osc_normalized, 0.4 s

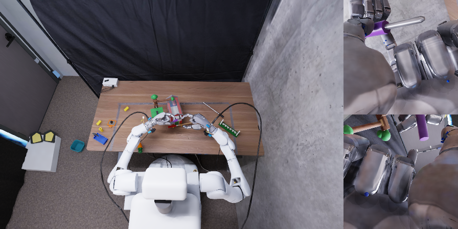R 417 -94 319, 0 91 -42, -93 -15 -32, 45, tips -61 -135 235, -58 -190 236, -28 -145 135, -6 -146 132, 13 -153 122. L 437 -26 292, -45 -89 0, 86 -43 -26, 13, tips -66 156 214, -66 177 216, -37 152 123, -16 154 122, 3 162 113. Camera -103 -32 1455, 46 2 -89, 1 -100 -2

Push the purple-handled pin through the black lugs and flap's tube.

[-0.008, 0.034, 0.021, -0.360, -0.277, -0.039, 0.01, 0.000, 0.000, 0.000, 0.000, 0.000, 0.000, 0.000, 0.000, 0.000, 0.000, 0.000, 0.000, 0.000, 0.000, 0.000, 0.000, 0.000, 0.000, 0.000, 0.000, 0.000, 1.00, 0.000, 0.000, 0.000, 0.000, 0.000, 0.000, 0.000, 0.000, 0.000, 0.000, 0.000, 0.000, 0.000, 0.000, 0.000]
